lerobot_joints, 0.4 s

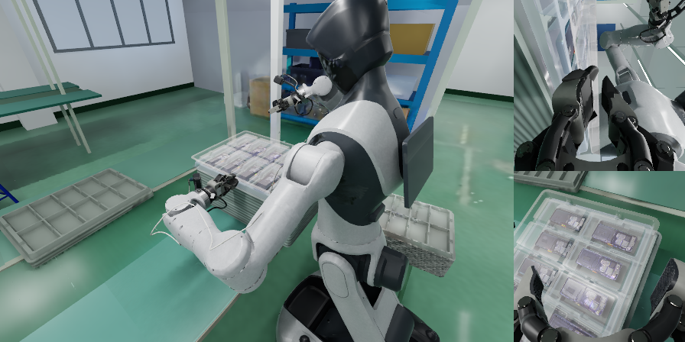R joints -21 -38 56 -131 -13 38 68, 438 -103 412, 72 52 -47, 51 -84 -15, 121. L joints 84 -26 -78 -95 -65 -14 -75, 337 228 254, 11 -99 2, 0 2 100, 3. Camera -245 710 764, 58 -61 -54, -73 -69 0
{"right_j1.pos": -21.2, "right_j2.pos": -38.0, "right_j3.pos": 56.3, "right_j4.pos": -131.0, "right_j5.pos": -12.7, "right_j6.pos": 37.8, "right_j7.pos": 68.2, "right_grip.pos": 100, "left_j1.pos": 84.5, "left_j2.pos": -26.1, "left_j3.pos": -78.4, "left_j4.pos": -94.7, "left_j5.pos": -65.4, "left_j6.pos": -13.7, "left_j7.pos": -75.4, "left_grip.pos": 3}

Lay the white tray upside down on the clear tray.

{"right_j1.pos": -21.2, "right_j2.pos": -38.0, "right_j3.pos": 56.3, "right_j4.pos": -131.0, "right_j5.pos": -12.7, "right_j6.pos": 37.8, "right_j7.pos": 68.2, "right_grip.pos": 100, "left_j1.pos": 83.6, "left_j2.pos": -27.5, "left_j3.pos": -77.0, "left_j4.pos": -93.3, "left_j5.pos": -64.3, "left_j6.pos": -14.3, "left_j7.pos": -75.8, "left_grip.pos": 0}
